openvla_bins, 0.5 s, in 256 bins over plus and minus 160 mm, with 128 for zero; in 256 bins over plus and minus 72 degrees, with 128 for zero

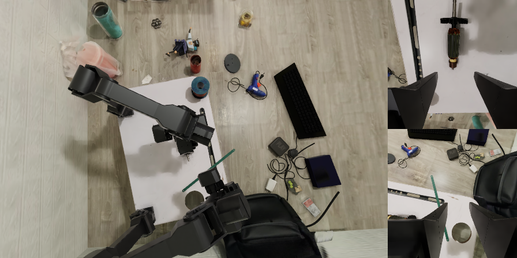R 102 206 653, 40 -6 91, 40 91 -12, 34. L -49 5 758, -3 11 99, -97 24 -6, 56. Camera 872, 0 -12 -99

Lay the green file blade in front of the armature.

104 111 219 106 88 113 103 101 35 113 128 128 128 168
